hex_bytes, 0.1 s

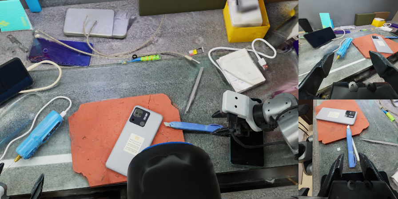R 151 842 335, -73 67 9, 16 4 99, 35. L -259 785 206, 27 27 93, 96 -1 -28, 82. Camera 882, 0 90 43, 100 0 0

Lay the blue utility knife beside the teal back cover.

7E580786F8418077A6954800800800800800800000
